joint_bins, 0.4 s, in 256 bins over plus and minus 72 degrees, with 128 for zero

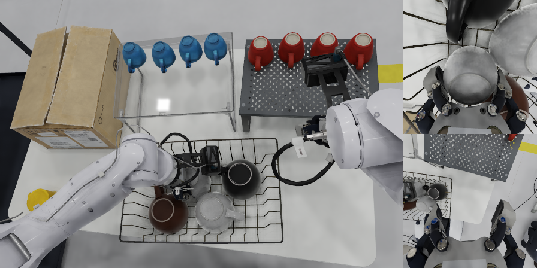R joints 33 -10 -22 -120 2 30 49, 412 -323 274, 42 7 -91, 16 -99 0, 105. L joints 38 -79 -34 -74 69 -34 -64, 363 -12 20, 6 -27 -96, -99 -17 -2, 101. Camera 155 -209 887, 36 19 -91, 6 -98 -18

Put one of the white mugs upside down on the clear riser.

128 128 128 128 128 128 128 255 128 131 124 112 117 129 110 189
